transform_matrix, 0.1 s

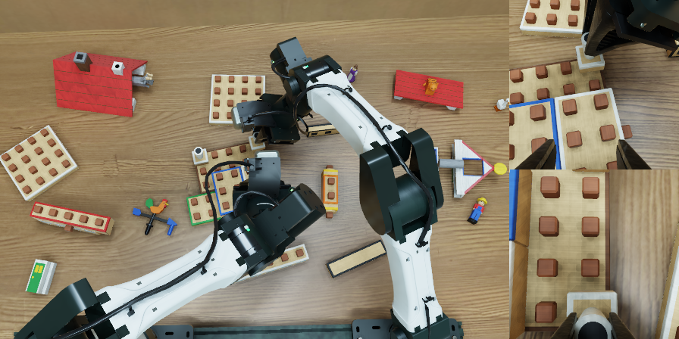R 410 14 68, -9 50 -86, 98 20 2, 17. L 284 16 140, 75 1 -66, 1 -100 0, 32. Camera 34 36 906, 34 -1 -94, -3 -100 0
right matrix: -0.185 0.979 -0.088 0.410 0.839 0.204 0.504 0.014 0.511 0.019 -0.859 0.068; gripper: 0.017
left matrix: 0.659 0.013 0.752 0.284 0.007 -1.000 0.011 0.016 0.752 -0.002 -0.659 0.140; gripper: 0.032

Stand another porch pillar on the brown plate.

right matrix: -0.182 0.979 -0.092 0.409 0.841 0.204 0.502 0.013 0.510 0.014 -0.860 0.066; gripper: 0.000
left matrix: 0.659 0.012 0.752 0.284 0.006 -1.000 0.011 0.016 0.752 -0.003 -0.659 0.139
